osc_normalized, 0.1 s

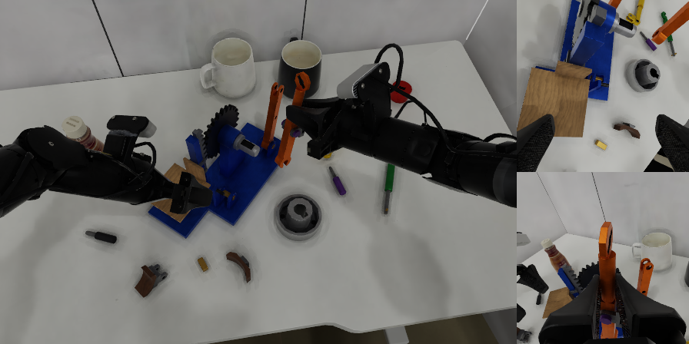R 396 -74 218, 62 74 -27, 70 -67 -23, 14. L 323 110 135, 20 -58 -79, -47 -76 44, 100. Camera 24 15 687, 50 -4 -86, -8 -100 0

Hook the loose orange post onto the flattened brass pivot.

[-0.017, 0.090, -0.021, 0.039, 0.012, 0.110, 1.00, 0.000, 0.000, 0.000, 0.000, 0.000, 0.000, -1.00]
